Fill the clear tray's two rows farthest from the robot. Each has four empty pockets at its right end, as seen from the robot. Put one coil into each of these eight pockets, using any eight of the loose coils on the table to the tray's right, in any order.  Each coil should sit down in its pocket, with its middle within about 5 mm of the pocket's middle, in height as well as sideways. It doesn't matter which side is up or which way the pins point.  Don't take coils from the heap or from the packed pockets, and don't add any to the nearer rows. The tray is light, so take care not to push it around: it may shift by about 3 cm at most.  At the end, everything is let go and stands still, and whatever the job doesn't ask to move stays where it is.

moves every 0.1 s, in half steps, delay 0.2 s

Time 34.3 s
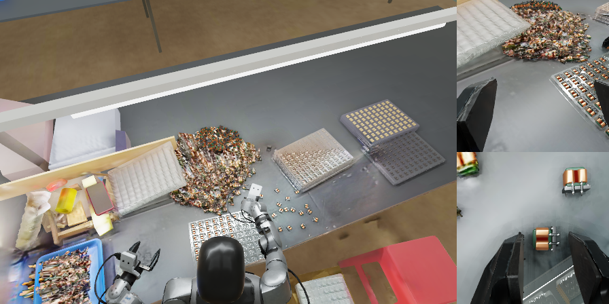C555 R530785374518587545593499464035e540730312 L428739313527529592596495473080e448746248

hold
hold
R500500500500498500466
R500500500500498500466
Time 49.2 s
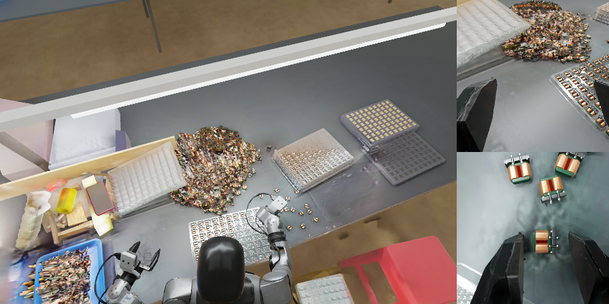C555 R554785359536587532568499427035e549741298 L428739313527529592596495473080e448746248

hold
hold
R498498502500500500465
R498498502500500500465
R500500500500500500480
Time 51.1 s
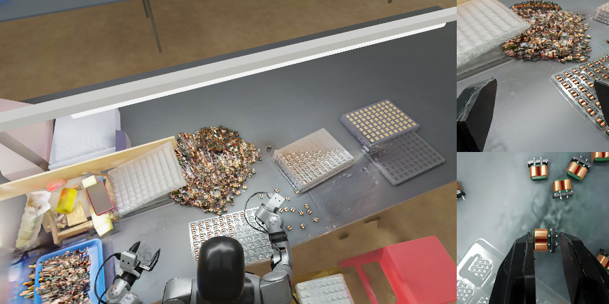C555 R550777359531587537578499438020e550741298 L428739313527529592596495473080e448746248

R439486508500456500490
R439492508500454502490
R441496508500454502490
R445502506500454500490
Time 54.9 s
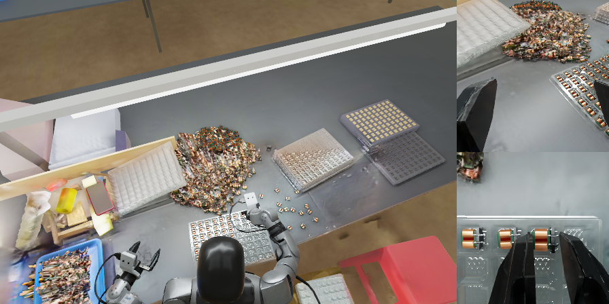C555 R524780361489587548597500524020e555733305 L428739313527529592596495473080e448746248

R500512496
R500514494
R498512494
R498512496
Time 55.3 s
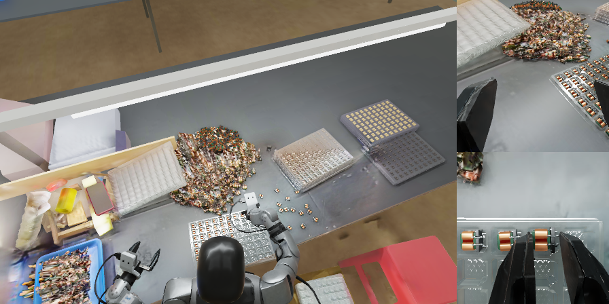C555 R524781361488587548597500523020e555733305 L428739313527529592596495473080e448746248

R498510496
R498508496
R498506494
R498506494
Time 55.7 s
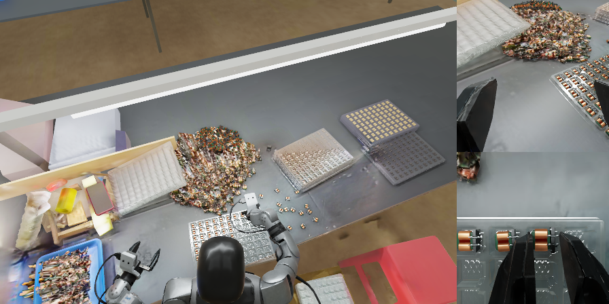C555 R524782361488587548597500523020e555734304 L428739313527529592596495473080e448746248

R496506496
R498506496
R498506496
R498506496
R498504496
R498504496
R498506496
R498506496
R498504496
R498506496
R498506496
R498504496
R498504496
R498504496
R498504496
R498504496
R498504496
R498504496
R498504496
R498504496
R498502498
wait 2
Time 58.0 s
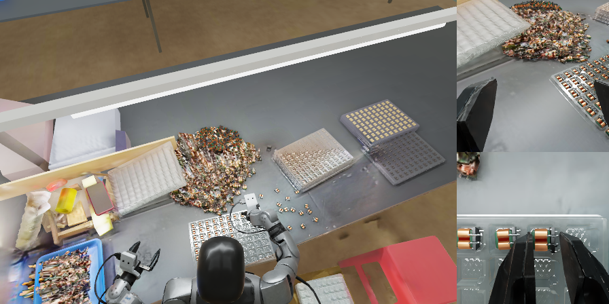C555 R524782361488587547597500523020e555734304 L428739313527529592596495473080e448746248

hold
R498500500500500500514
R498500500500500500510
R500500500500500500507
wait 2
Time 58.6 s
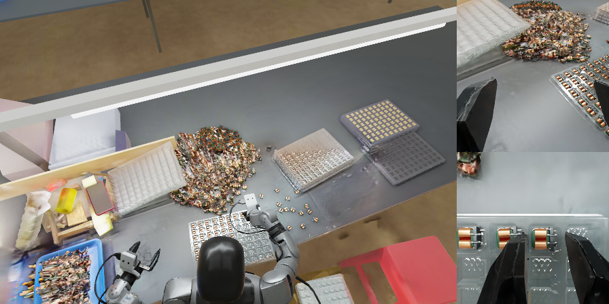C555 R523782361488587547597500524029e554734304 L428739313527529592596495473080e448746248

hold
R500496500
R502492500
R500482500
R500472502
R520462495502496502500
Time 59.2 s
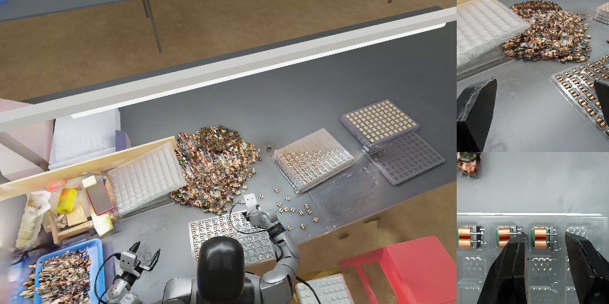C555 R523782360489587547597500524029e555734304 L428739313527529592596495473080e448746248

R539458489502490502500
R559464480502486502500
R560476470498484504500
R556482472500486504500
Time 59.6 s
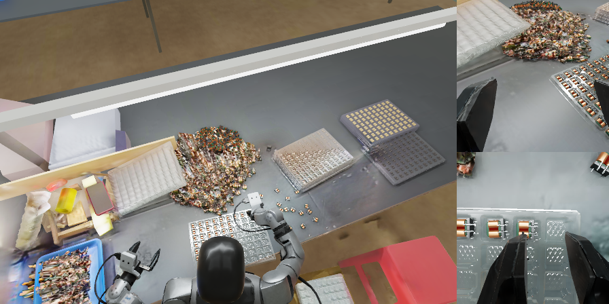C555 R529776359488587548596499527029e559731303 L428739313527529592596495473080e448746248

R558486476502486504500
R566488476502486502500
R571488481502486500500
R566496474502484502500
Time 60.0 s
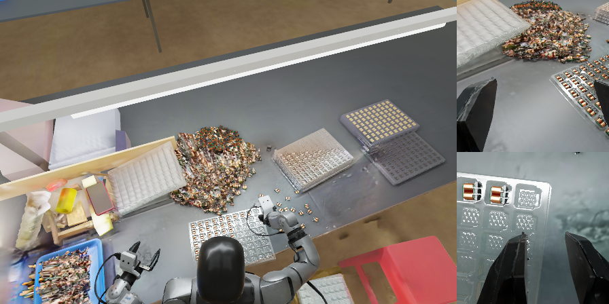C555 R540774353482588545594501535029e570726297 L428739313527529592596495473080e448746248

R572500475502484502500
R567498480504486500500
R559498488504486500500
R553504487502486500500
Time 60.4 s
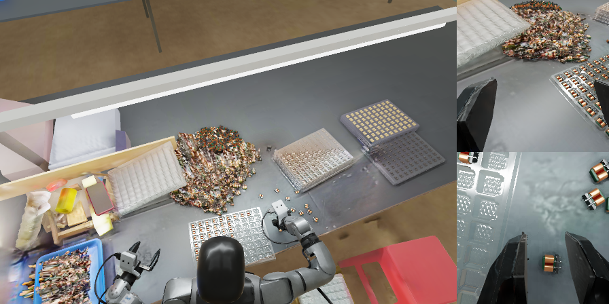C555 R553774348478588543590501544029e577719289 L428739313527529592596495473080e448746248

R553506489502488498500
R541504493502494498500
R536504494502496498500
R534506496502496498500
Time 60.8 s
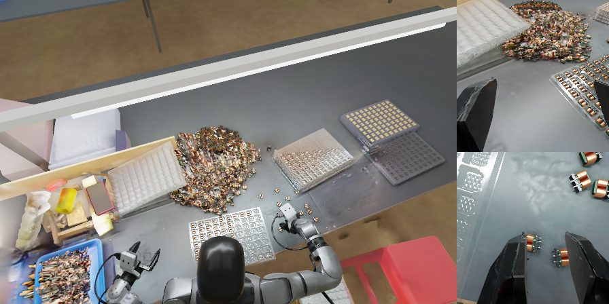C555 R559775345473587541585502552029e580715286 L428739313527529592596495473080e448746248

R536506496502496496500
R534506496502496496500
R530504496
R526506496500498496500
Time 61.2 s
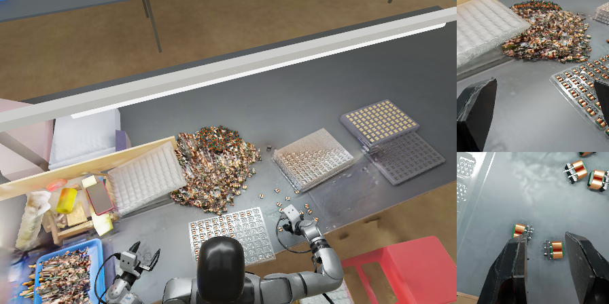C555 R562776344470586541583502556029e580715284 L428739313527529592596495473080e448746248

R524510498
R524510498500500496500
R518506499
R516504499
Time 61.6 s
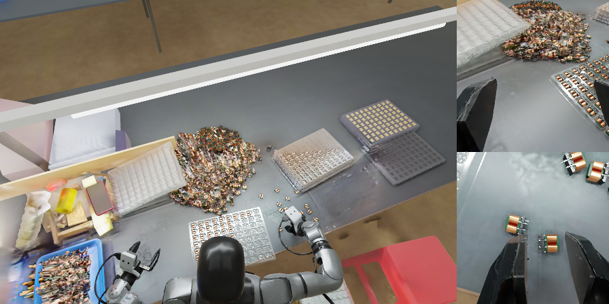C555 R565778343469587540581502558029e580715284 L428739313527529592596495473080e448746248

R514504499
R514502499
R514500499
R512500499
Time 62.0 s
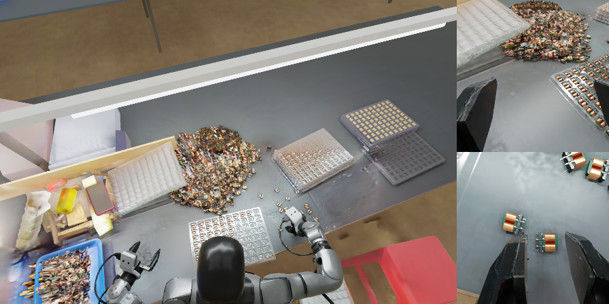C555 R565779343469586540581501559029e580716284 L428739313527529592596495473080e448746248

R514500501
R514500501
R514500499
R512498501
R512498501
R512498501
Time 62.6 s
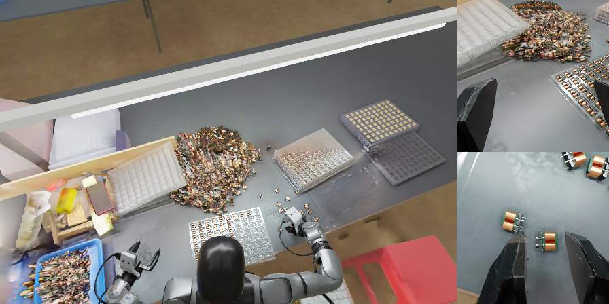C555 R566779343470587540581501559029e580716284 L428739313527529592596495473080e448746248

R512498501
R512498501
R512498501
R512498501
R512498501
R510498501
R506498500
R506496500
R504496502
R504496502
R504498502
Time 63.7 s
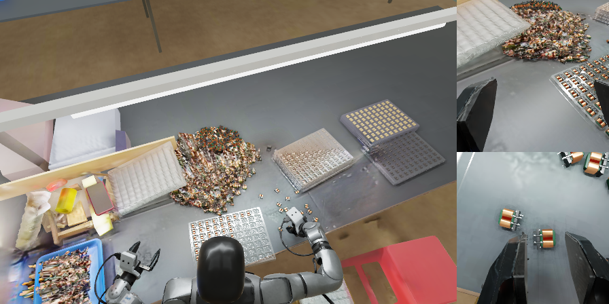C555 R566779342470587540581501558029e580716284 L428739313527529592596495473080e448746248

R502498502
R502498502
R502498502
R502496502
R502500502
R502504502
R502510502
R500516500
R500520500
R500520500
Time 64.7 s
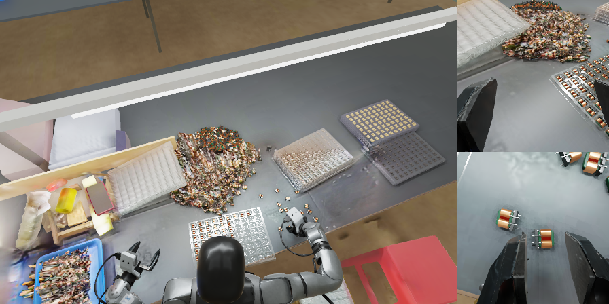C555 R567780343470587540581501558029e580716284 L428739313527529592596495473080e448746248

R502518498
R502512500
R502508502
R502506500
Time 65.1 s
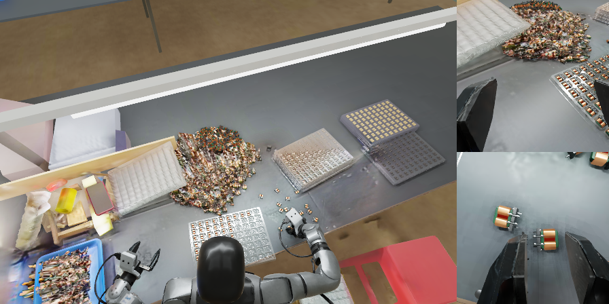C555 R567783342470587540581501558029e579718284 L428739313527529592596495473080e448746248

hold
hold
R498502500500500500471
R498502500500500500471
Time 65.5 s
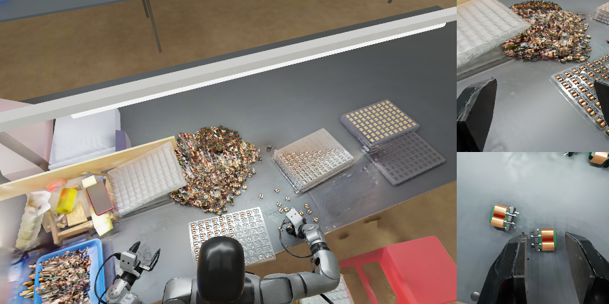C555 R567784342471587540582501558029e579719284 L428739313527529592596495473080e448746248

R500500500500500500481
R500500500500500500481
R500500500500500500481
R498496500
R498494500
R500482500
R502472500
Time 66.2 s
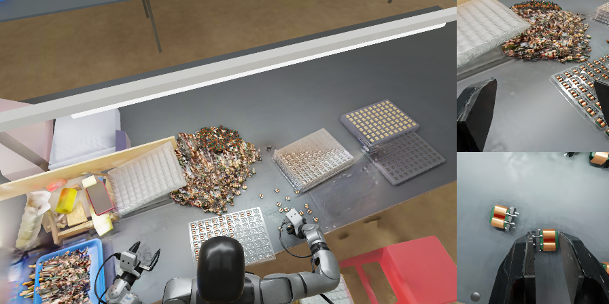C555 R567784342471587540581501558020e579719284 L428739313527529592596495473080e448746248

R483460511500508500490
R462454522500514502490
R442462530498516502490
R433470536500516502490
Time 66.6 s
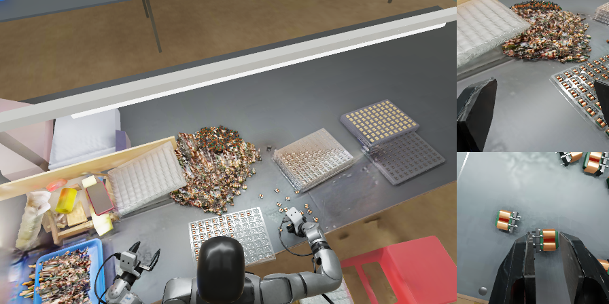C555 R565779343472587541583500556020e579717285 L428739313527529592596495473080e448746248

R434482532498516502490
R432488530498518502490
R432492534498520500490
R432494534498518500490
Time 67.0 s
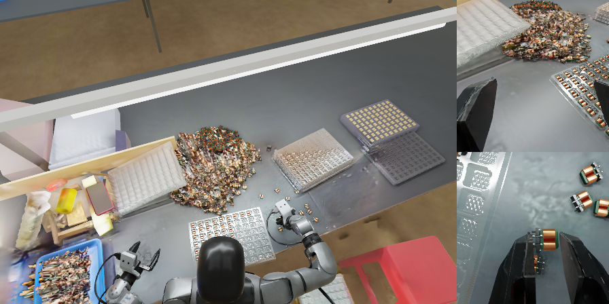C555 R555775349475587543587501549020e578718290 L428739313527529592596495473080e448746248

R438498534498520500490
R448502531500520498490
R454504527500518498490
R469500518500510500490
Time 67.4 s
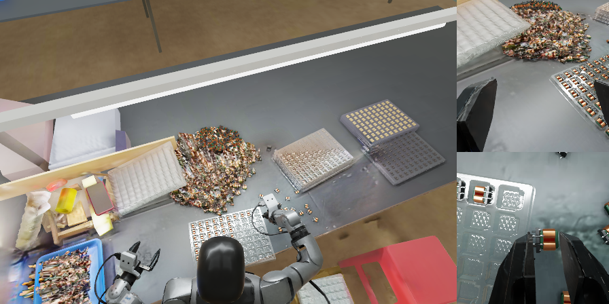C555 R541775357481587545593501538020e569725298 L428739313527529592596495473080e448746248

R477502517500510500490
R477506517502508500490
R471506516502508502490
R477502517502508500490
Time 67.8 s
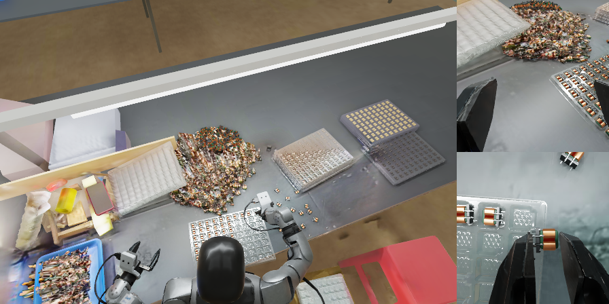C555 R536777359486588546595500530020e563729302 L428739313527529592596495473080e448746248

R479500515
R481502511504504502490
R485504509
R485506509504502502490
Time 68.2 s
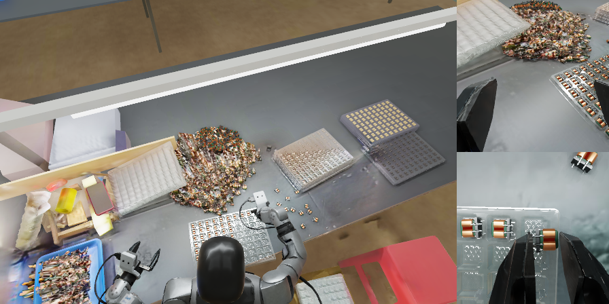C555 R533779361488588546597500525020e560731304 L428739313527529592596495473080e448746248

R489506507
R488506503
R490502503
R488498501
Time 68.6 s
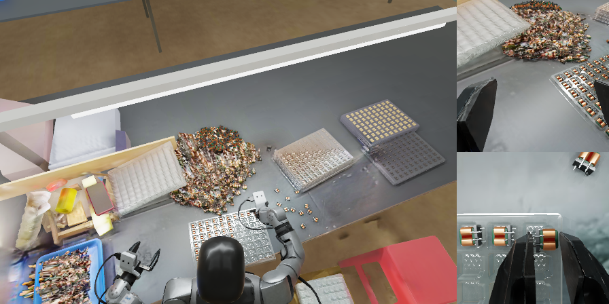C555 R533780362489587547597500522020e559732304 L428739313527529592596495473080e448746248

R490498501
R488498501
R488498501
R490496501
R490498501
R490498501
R490498501
R490496501
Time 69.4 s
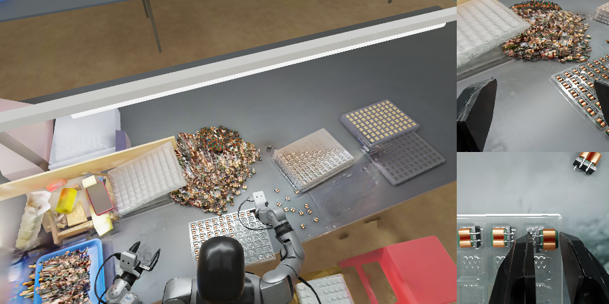C555 R533781362489587547597500522020e558732304 L428739313527529592596495473080e448746248

R490496501
R490496501
R490496501
R490496501
R490496501
R492496501
R494496502
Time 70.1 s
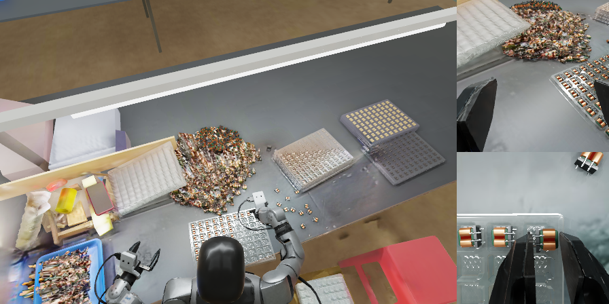C555 R532781362489587547597500523020e558732304 L428739313527529592596495473080e448746248

R496496502
R496498502
R496498502
R496498502
R496496502
R498496502
R496496502
R496496502
R496498502
R494498502
R494498500
R494500500
R494502500
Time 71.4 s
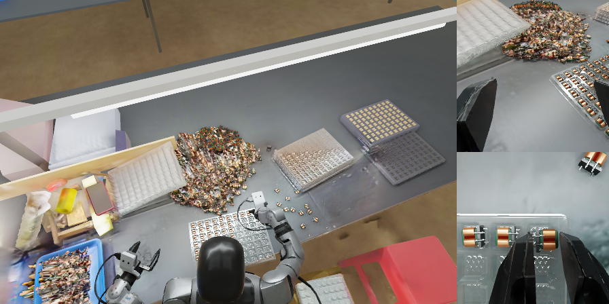C555 R532781362488587547597500524020e558732304 L428739313527529592596495473080e448746248

R496506500
R498510500
R500512498
R500512498
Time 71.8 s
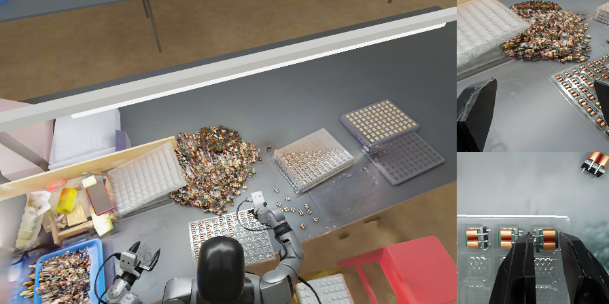C555 R531781362488587548597501524020e558732304 L428739313527529592596495473080e448746248

R500508498
R500504498
hold
hold
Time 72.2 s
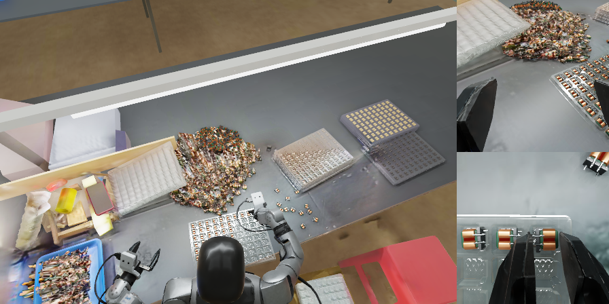C555 R531782362488587548597500524020e558732304 L428739313527529592596495473080e448746248

R500504500
hold
R500504500498500500514
R500502500500500500510
R500502500500500500507
R504502500
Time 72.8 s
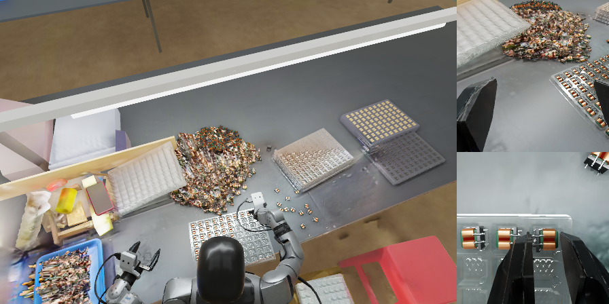C555 R531782362487587547597501524025e558732304 L428739313527529592596495473080e448746248

R504502498
R504502498
R504498498
R504494498
R502484498498502498507
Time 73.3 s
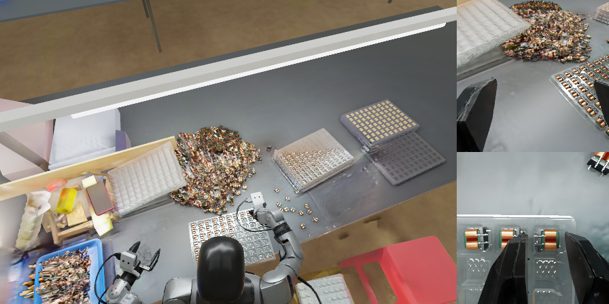C555 R530782362487587548597501524029e558732304 L428739313527529592596495473080e448746248

R500474500500502500507
R517462489500498500500
R532452476
R551460461500494502500
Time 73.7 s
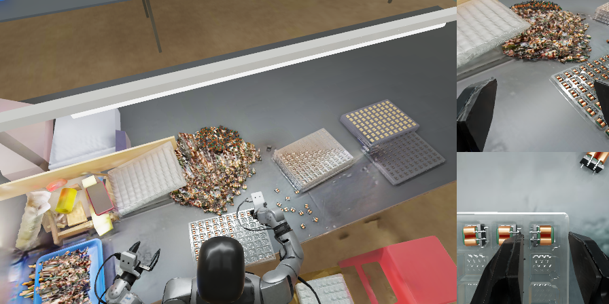C555 R531781362489588547597500523035e558732304 L428739313527529592596495473080e448746248

R551472453500492504500
R549480457502492504500
R547486457502492504500
R547490459502494504500
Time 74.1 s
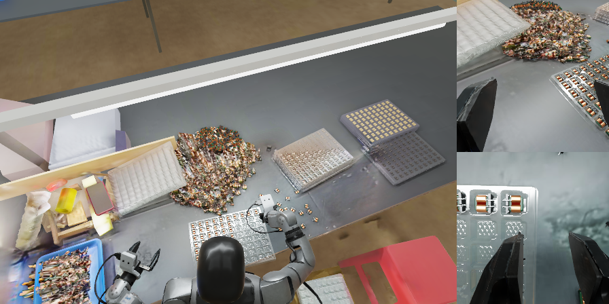C555 R542775355489588546597499526035e567729297 L428739313527529592596495473080e448746248

R550492465504496502500
R527492482504496502500
R525496490506498502500
R525502490504498502500
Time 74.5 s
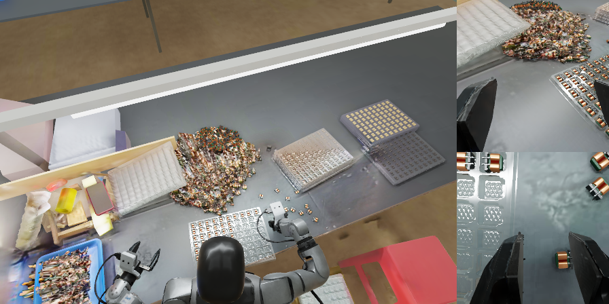C555 R550775347486588545595500530035e574726289 L428739313527529592596495473080e448746248

R535506486
R527502492504498500500
R522502493
R518504495
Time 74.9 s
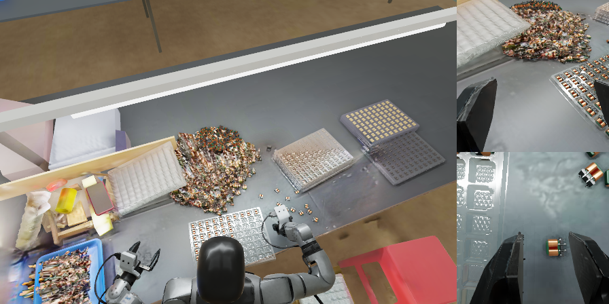C555 R553776344483587545595502532035e577724284 L428739313527529592596495473080e448746248

R516506497
R516508497
R516510497500500498500
R516512497
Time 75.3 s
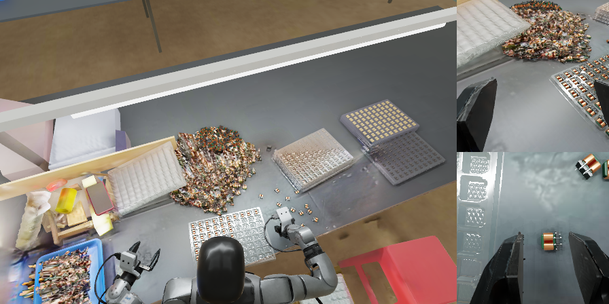C555 R555777343482587547594502533035e578723282 L428739313527529592596495473080e448746248

R514510497
R512506497
R510504497
R510504497
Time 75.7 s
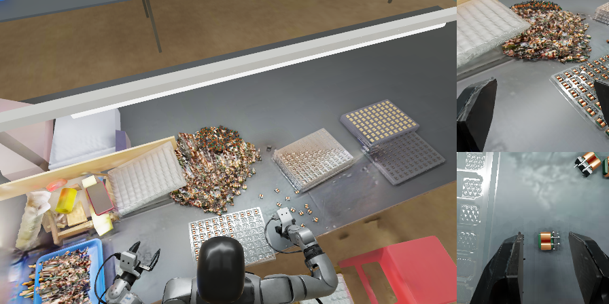C555 R556778342482587547594502534035e578723282 L428739313527529592596495473080e448746248

R510502499
R510502499
R510502499
R510502499
R510502499
R508500499
R508500499
R508500499
R508500499
R508500499
R508500499
R506500500
R506500500
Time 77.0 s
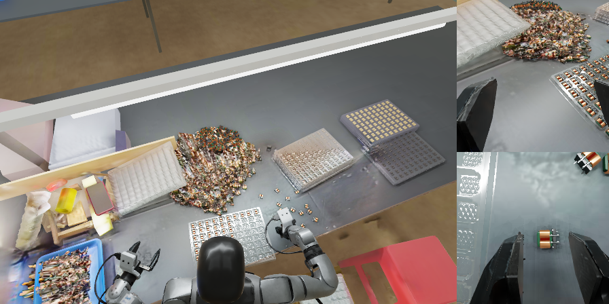C555 R556779342482587546594502533035e578723281 L428739313527529592596495473080e448746248

hold
hold
hold
hold
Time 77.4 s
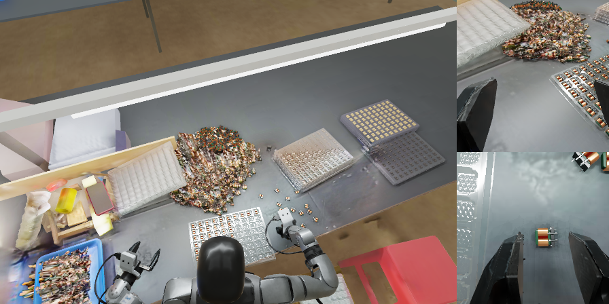C555 R557779342483587546594501533035e578723281 L428739313527529592596495473080e448746248

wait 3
R500504500
R500510500
R500518500
R498526498
R496528496
R496526496
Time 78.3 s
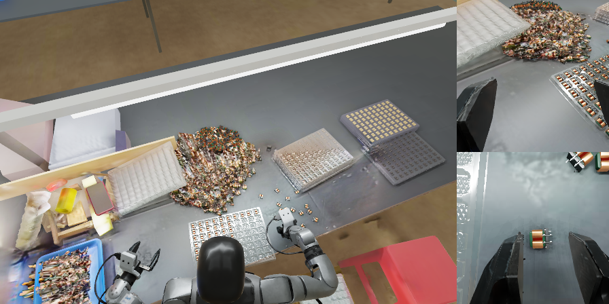C555 R558780343484587547595500532035e578724281 L428739313527529592596495473080e448746248

R496522496
R496518498
R494512496
R492508495
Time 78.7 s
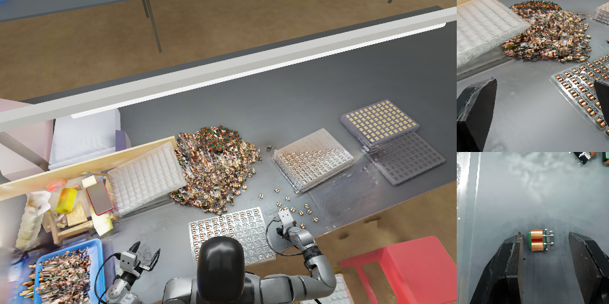C555 R558783342484587547595500532035e577725281 L428739313527529592596495473080e448746248

R492504497
R492504497
R492504497500500500465
R492504497500500500465
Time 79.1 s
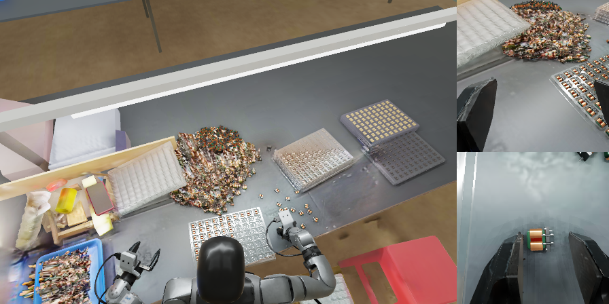C555 R558784342484587547595500532035e577725281 L428739313527529592596495473080e448746248

R492504497498498502479
R492504497498498502481
R492504497498500502481
R494504498498500502481
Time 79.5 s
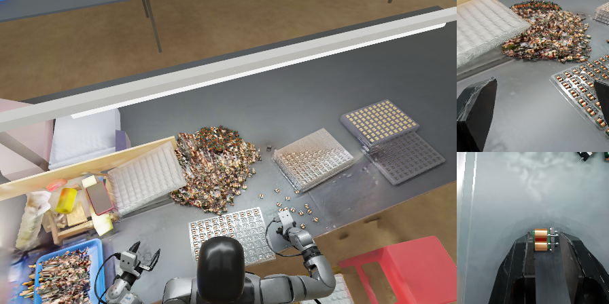C555 R558784342484587547595500532020e577726281 L428739313527529592596495473080e448746248

R492500495
R492496495
R492484497
R494474500
R478466503
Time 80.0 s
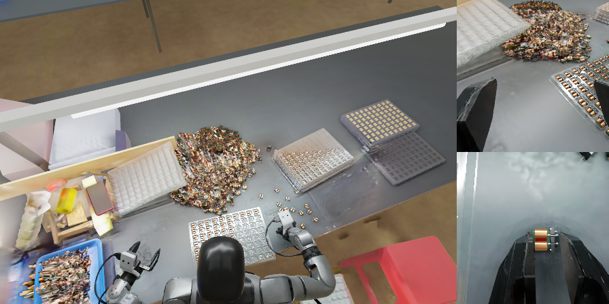C555 R558784342484587546595501532020e577725281 L428739313527529592596495473080e448746248

R458460505
R433464510500500502490
R417472509500502502490
R431482505
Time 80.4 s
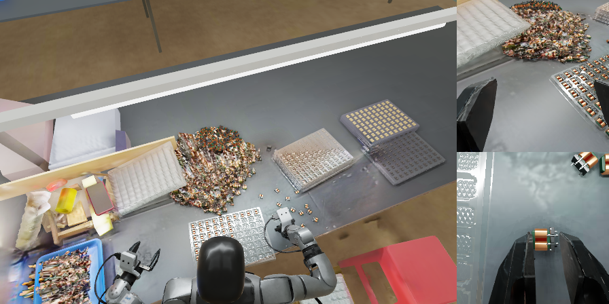C555 R555778343485587547595500531020e577725283 L428739313527529592596495473080e448746248

R434488504
R427490507498500500490
R417492507
R424496505496500500490
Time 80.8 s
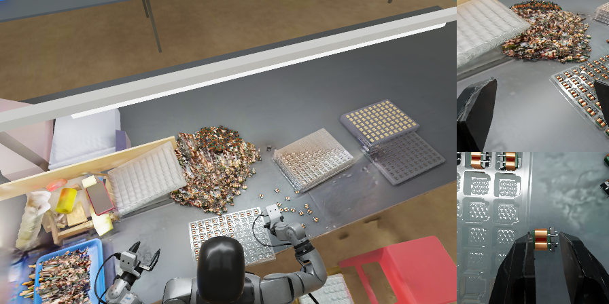C555 R545775345487587548596499529020e573729287 L428739313527529592596495473080e448746248

R420502505496502500490
R424502503e458516531
R424506503e456514529
R424508505498500500490
